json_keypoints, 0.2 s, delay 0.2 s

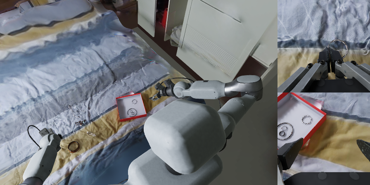R 501 -330 132, 59 17 -79, 27 -96 0, 100. L 609 406 63, 46 5 -89, 12 -99 0, 2. Camera -45 176 1228, 47 -32 -82, -56 -83 0
{"right": {"points": [429.8, -350.6, 226.8, 484.3, -272.6, 132.1, 517.2, -388.1, 132.1]}, "left": {"points": [553.5, 400.1, 169.7, 610.1, 395.8, 63.4, 607.5, 417.2, 63.4]}}

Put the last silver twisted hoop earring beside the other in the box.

{"right": {"points": [429.7, -350.6, 226.6, 484.3, -272.6, 132.0, 517.2, -388.2, 132.0]}, "left": {"points": [554.8, 401.4, 172.2, 611.8, 398.1, 66.1, 609.4, 417.9, 66.1]}}
